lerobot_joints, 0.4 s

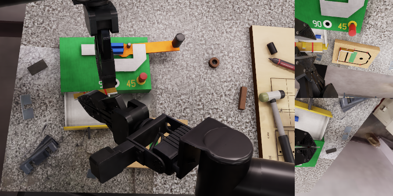R joints -71 -40 112 -127 2 31 5, 317 105 100, 28 74 -61, 61 35 71, 2. L joints -77 22 -90 -69 34 73 -86, 370 79 113, -62 -36 -70, -60 -35 72, 33. Camera 142 55 866, 28 -9 -96, 30 -94 18
{"right_j1.pos": -70.6, "right_j2.pos": -39.8, "right_j3.pos": 112.4, "right_j4.pos": -126.7, "right_j5.pos": 2.1, "right_j6.pos": 31.3, "right_j7.pos": 4.9, "right_grip.pos": 2, "left_j1.pos": -76.6, "left_j2.pos": 22.0, "left_j3.pos": -90.0, "left_j4.pos": -68.5, "left_j5.pos": 34.0, "left_j6.pos": 73.1, "left_j7.pos": -86.1, "left_grip.pos": 32}

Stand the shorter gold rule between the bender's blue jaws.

{"right_j1.pos": -70.6, "right_j2.pos": -39.8, "right_j3.pos": 112.4, "right_j4.pos": -126.7, "right_j5.pos": 2.1, "right_j6.pos": 31.3, "right_j7.pos": 4.9, "right_grip.pos": 0, "left_j1.pos": -81.7, "left_j2.pos": 28.5, "left_j3.pos": -90.7, "left_j4.pos": -79.9, "left_j5.pos": 37.3, "left_j6.pos": 77.3, "left_j7.pos": -78.4, "left_grip.pos": 33}
